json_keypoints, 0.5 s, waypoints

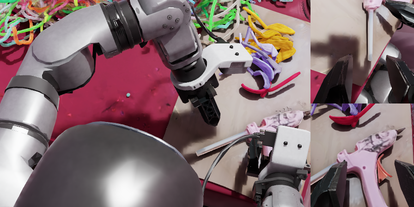R 231 -166 53, 73 9 -68, 16 -99 4, 57. L 232 -43 81, -29 -50 -82, -63 -54 56, 39. Camera 64 -12 775, 21 8 -97, 35 -94 0
{"right": {"points": [143.4, -176.2, 134.5, 224.6, -127.6, 51.2, 236.9, -203.5, 54.5]}, "left": {"points": [266.8, 17.4, 178.6, 213.2, -58.6, 97.2, 250.4, -26.6, 64.2]}}

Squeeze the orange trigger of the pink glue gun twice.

{"right": {"points": [140.6, -182.8, 141.2, 218.9, -136.8, 53.7, 232.5, -212.9, 60.2]}, "left": {"points": [262.0, 24.2, 184.6, 207.5, -52.6, 104.5, 244.7, -20.7, 70.7]}}
